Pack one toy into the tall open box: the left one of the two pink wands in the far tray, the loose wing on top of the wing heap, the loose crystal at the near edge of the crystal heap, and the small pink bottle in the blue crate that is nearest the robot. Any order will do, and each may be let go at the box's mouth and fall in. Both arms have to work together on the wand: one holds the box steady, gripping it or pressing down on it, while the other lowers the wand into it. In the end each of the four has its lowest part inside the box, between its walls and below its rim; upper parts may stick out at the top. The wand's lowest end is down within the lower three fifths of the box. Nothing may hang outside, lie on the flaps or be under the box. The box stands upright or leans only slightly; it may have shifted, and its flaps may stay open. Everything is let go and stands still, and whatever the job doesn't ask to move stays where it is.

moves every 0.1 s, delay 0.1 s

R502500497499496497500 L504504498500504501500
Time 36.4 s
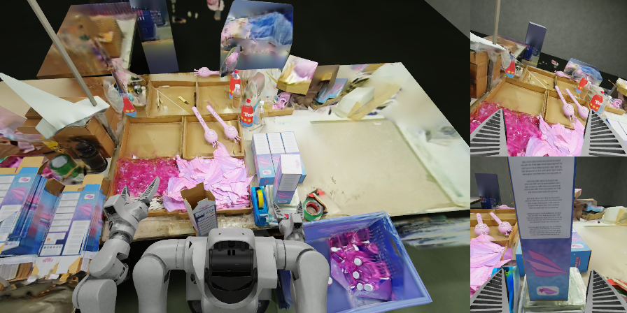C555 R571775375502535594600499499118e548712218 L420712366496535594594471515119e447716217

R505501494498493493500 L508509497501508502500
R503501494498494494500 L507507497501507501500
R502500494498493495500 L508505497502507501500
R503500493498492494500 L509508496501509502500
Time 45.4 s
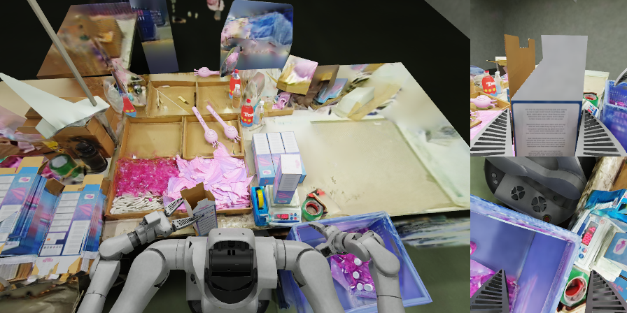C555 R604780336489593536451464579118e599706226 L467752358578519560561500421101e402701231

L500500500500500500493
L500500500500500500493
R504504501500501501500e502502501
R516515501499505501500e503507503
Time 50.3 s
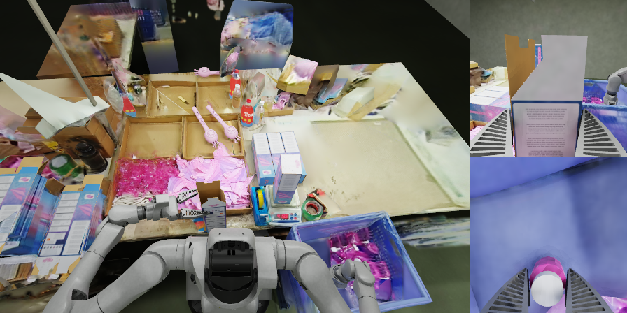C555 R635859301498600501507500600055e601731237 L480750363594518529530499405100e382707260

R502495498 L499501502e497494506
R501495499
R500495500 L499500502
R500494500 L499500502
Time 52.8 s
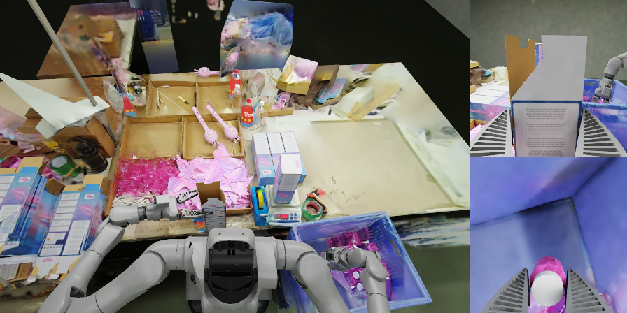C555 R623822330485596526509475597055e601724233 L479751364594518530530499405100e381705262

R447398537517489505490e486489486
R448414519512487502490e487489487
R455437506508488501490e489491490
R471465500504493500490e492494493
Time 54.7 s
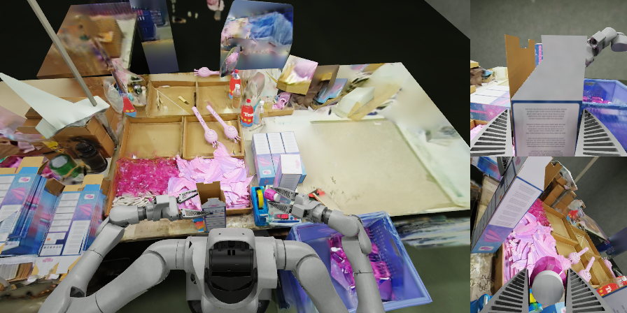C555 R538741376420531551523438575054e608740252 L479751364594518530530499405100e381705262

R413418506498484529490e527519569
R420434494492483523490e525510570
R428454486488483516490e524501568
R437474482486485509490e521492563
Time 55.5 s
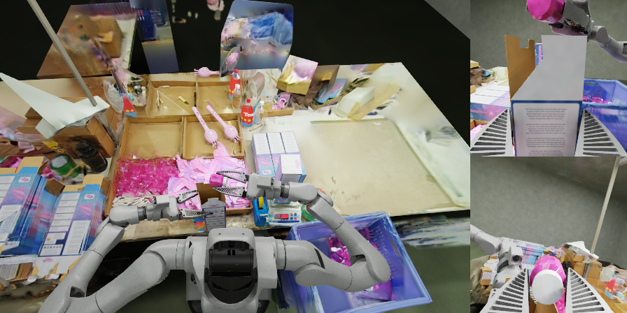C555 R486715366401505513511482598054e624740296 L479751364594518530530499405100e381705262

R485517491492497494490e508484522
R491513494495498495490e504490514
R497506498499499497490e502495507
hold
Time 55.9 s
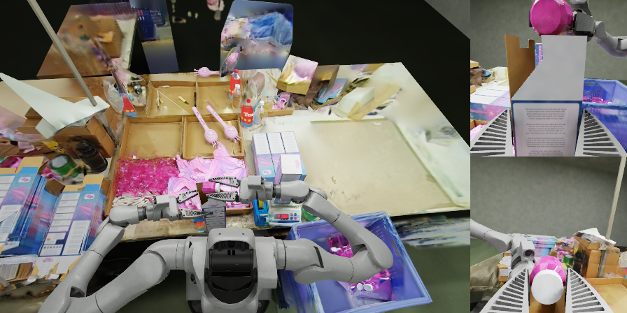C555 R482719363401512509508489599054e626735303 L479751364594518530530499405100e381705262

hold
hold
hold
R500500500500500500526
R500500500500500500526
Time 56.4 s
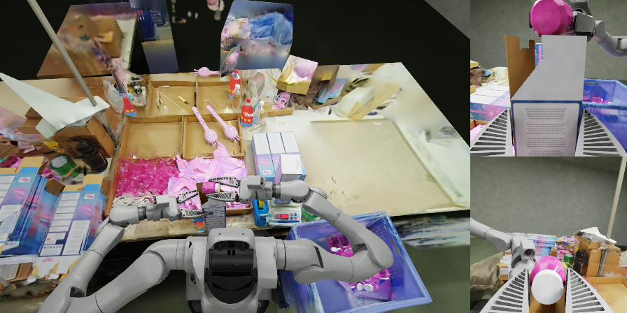C555 R482719363401512509508489599061e626735304 L479751364594518530530499405100e381705262

R500500500500500500518
Re495511502
R504497499501499498507e496508506
R500500500500500500506 L500500500
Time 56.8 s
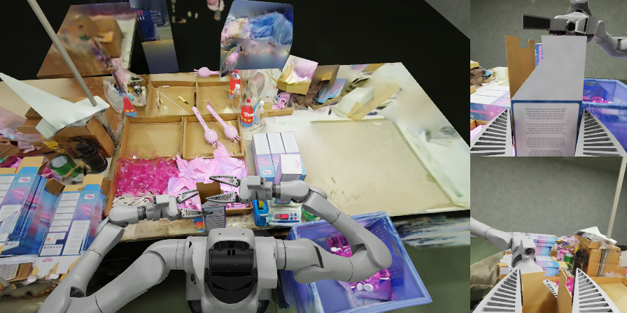C555 R482719363401514508507488599080e626737304 L479751364594518530530500405100e381705262

R500500500500500500500
hold
hold
hold
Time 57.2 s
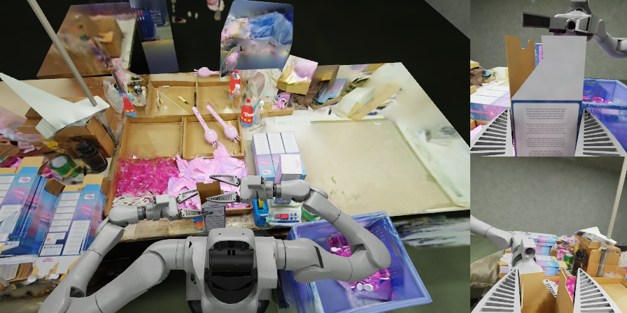C555 R482719363401513508507488599082e625737304 L479751364594518530530499405100e381705262

hold
hold
hold
hold
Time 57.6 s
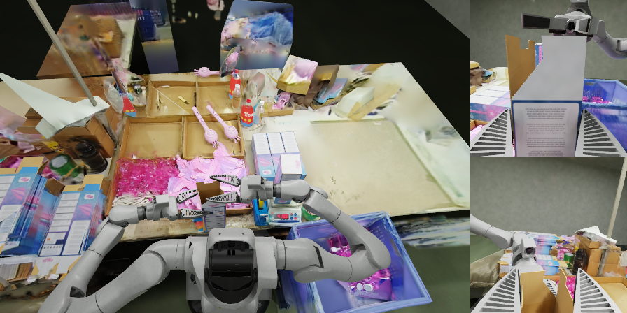C555 R482719363401514508507488599082e625737305 L479751364594518530530499405100e381705262

R500500500500500500505 L500501500
R500500500500500500505 L500502500
R504497499501498498508
R509494497503496495506
R511494499504495494509e502492517 L500501500501500501521
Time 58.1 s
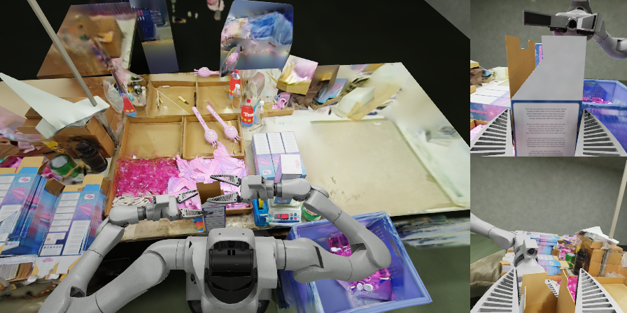C555 R484718362401516506503486599089e626736307 L479751364594518530530499405100e381705262

R511495499503495494507e501494518 L500501500501500501521
R511492500504495494509 L496497499501500500514
R512492500504495494507 L492493498
R512493500504496494509e502488517 L490491498500498500500
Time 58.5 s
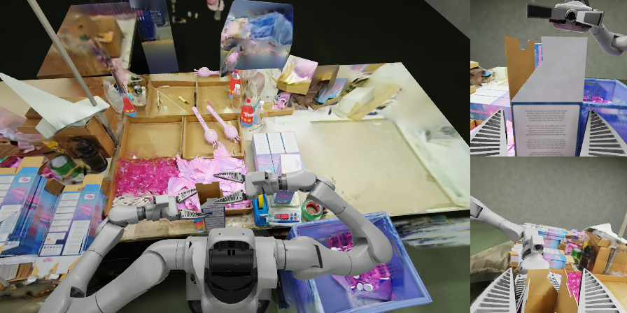C555 R489715361403524498494482598099e627731313 L478750363594518530530500405118e381705261

R511493500504496494507e500491518 L490492498
R511492500504495495509 L491493496e502490492
R511492500504495494507 L491493496e502489494
R511493500504495494509 L491493496500499500500
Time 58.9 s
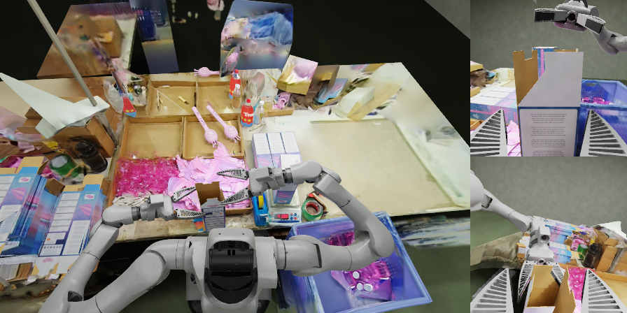C555 R493713360406532493485479597108e627726320 L474747362593518531532500405118e382703257

R511492500505495494507e498491520 L490492497
R511492500504495494509e495496523 L490491496500498499500
R511489501505496495507 L491492496
R507492503505498497500 L495496497e501490497
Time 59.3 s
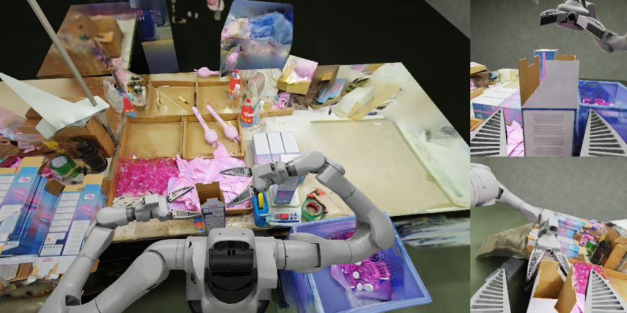C555 R498709358409540487476476594118e628721325 L470743361593517533534500406118e383700255

R503499504 Le499491501
R501501503
R500501502
R500501502
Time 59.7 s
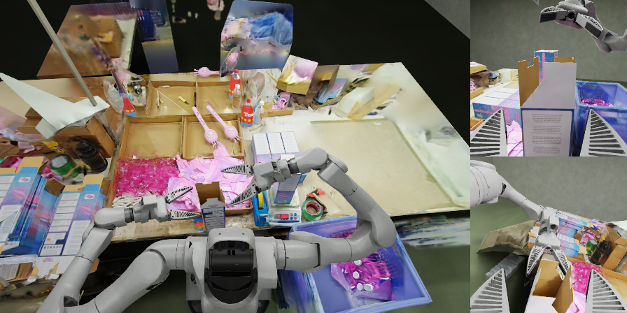C555 R498709359410541487475474593118e628719326 L470743361593518533534500406118e383699254

R500501502
R500501502
R500501502
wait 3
R501506503499501499500e499503501
R501521507497501497500e495513505
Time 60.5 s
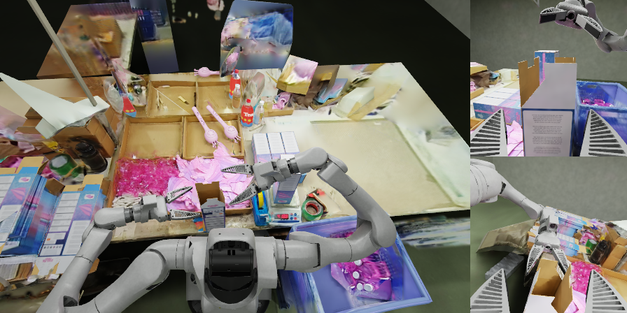C555 R499710360410542488476474593118e627721327 L470743361593518533534500406118e383699254

R500540511494501495500e488526511
R498553510492500493500e481535515
R493561506491498492500e475539518
R486561500492497492500e471540518
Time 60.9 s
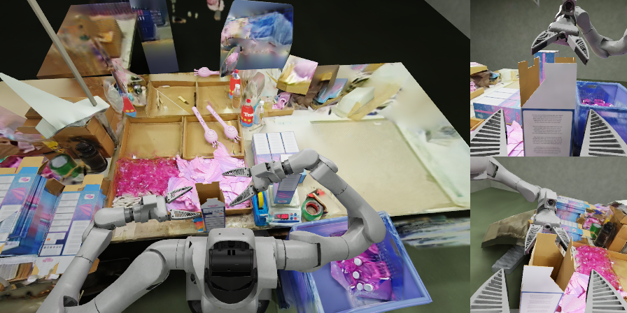C555 R498733365415550484474487596118e621731332 L470743361593518533534500406118e383699254

R482555496493497492500e468537517
R480546491493497493500e469531515
R482533489495497495500e474523512
R488518491497498497500e483513508
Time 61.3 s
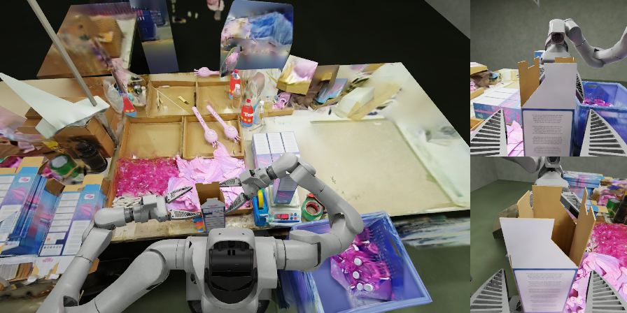C555 R492753364421557477471498596118e611743337 L470743361593518533534500406118e383699254

R494505495e492505504
R498500497
R500499498
R500500498
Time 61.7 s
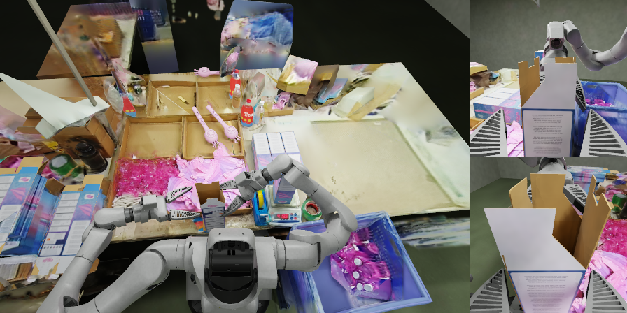C555 R490755363422558476470500595118e608746338 L470743361593518533534500406118e383699254

R500500498
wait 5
R500500500500500500493
R500500500500500500493
R500500500500500500486e507492500
R500500500500500500486e507492500
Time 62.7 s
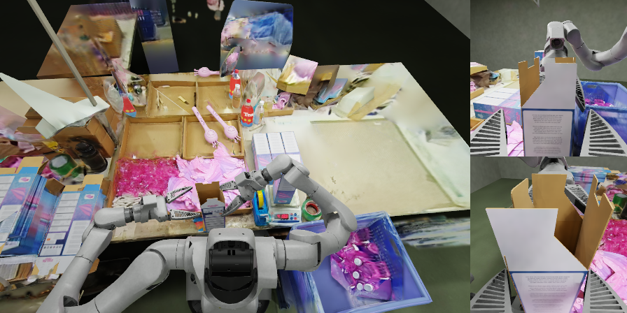C555 R490755362422558476470500595109e608745338 L470743361593518533534500406118e383699254

R501499501500500500486
R500499500500500500486
R500499500500500500486
R499499500500500500493
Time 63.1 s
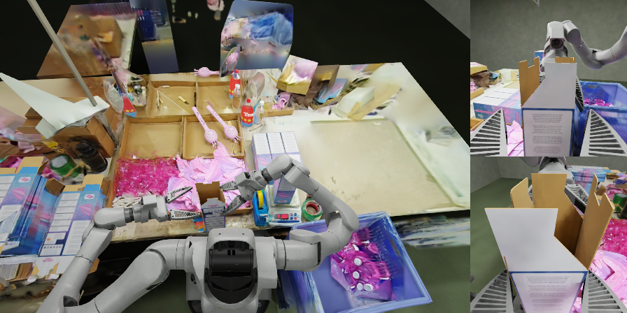C555 R490755363422558476470499595106e609744338 L470743361593518533534500406118e383699254

R499500499500500500493
R500500500500500500493
hold
hold
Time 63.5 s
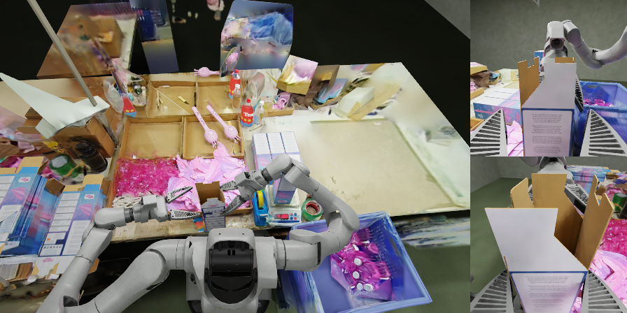C555 R490755363422558476470499595106e609744338 L470743361593518533534500406118e383699254

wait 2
L499500503500499500500e500500500
L497499512499496499500e499501502
L492499524497493498500e498504504
L487501536494489497500e497506507
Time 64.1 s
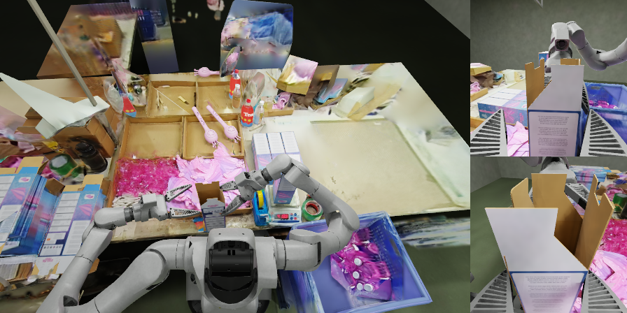C555 R490755363422558476470499595106e609744338 L468743366591517538539498408118e383699255

L483503546493486496500e497508509
L478507552491484495500e496510511
L473512557490482495500e495511513
L468518559488481496500e495511515
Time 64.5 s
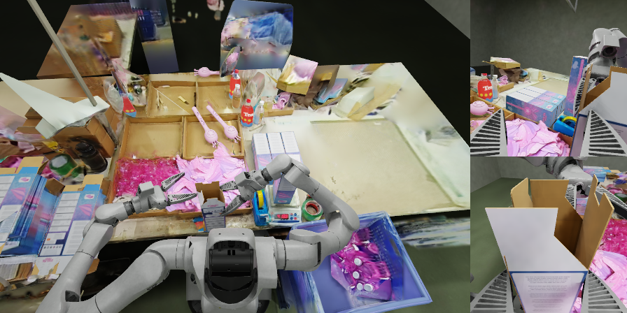C555 R490755363422558476470499595106e609744338 L458745387581516557559484421118e381702259

L464525558486480497500e495510516
L462533553484480498500e495509518
L461540547482480499500e495509519
L460547539480481500500e495508520
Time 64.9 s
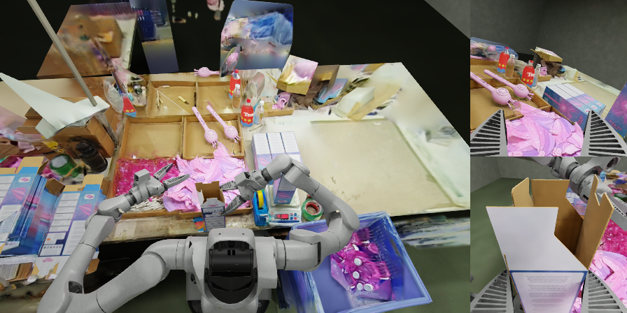C555 R490755363422558476470499595106e609744338 L441758410561528574578466448118e379706266

L462551529479483502500e495507522
L464554518479485504500e496506522
L467554507479487506500e496504522
L468551497479489508500e497502522
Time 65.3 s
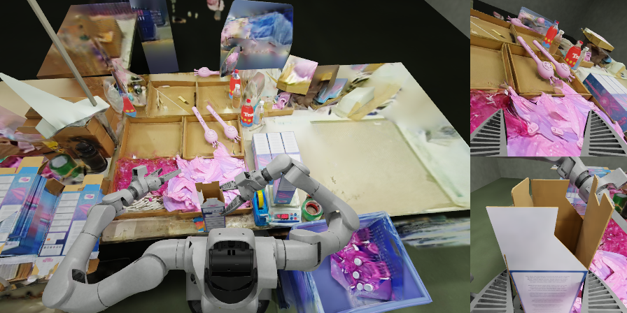C555 R490755363422558476470499595106e609744338 L425781418541553574589458481118e378708275

L470547488479492509500e497501522
L472541481480494510500e498500522
L473534477481496511500e498498521
L474527474482498512500e498497520
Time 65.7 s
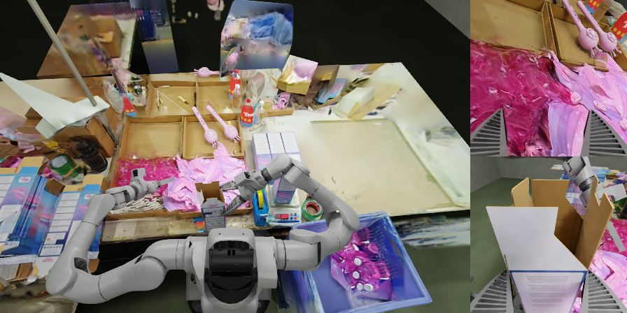C555 R490755363422558476470499595106e609744338 L413799410525578558595468502118e377708282

L473519473484500513500e499496518
L474511475487501512500e499495515
L475506476489502511500e500495513
L477504478490502510500e500496512
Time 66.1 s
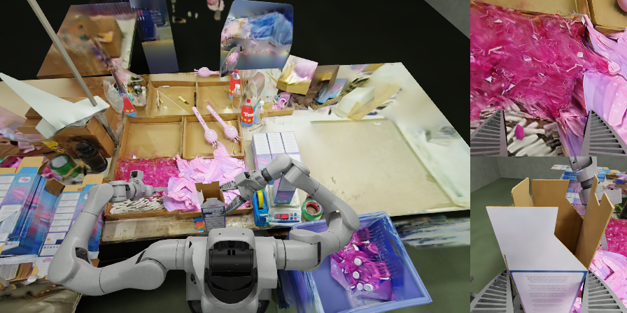C555 R490755363422558476470499595106e609744338 L401805399510591541599485507118e376706289

L480501482492503509500e500496511
L483497487494503508500e500496509
L488498490495502506500e500497507
L493498494497502503500e500498504
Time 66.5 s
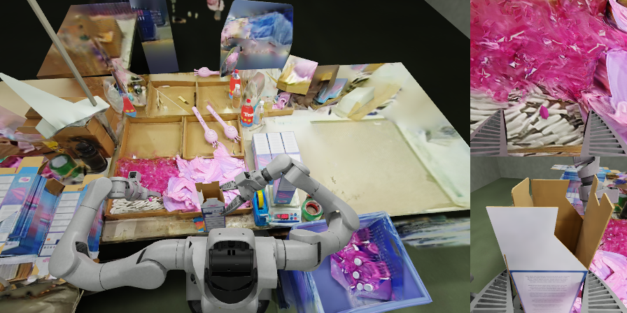C555 R490755363422558476470499595106e609744338 L394806393501595531600497506118e376705292

L497498498e500499501
hold
hold
hold
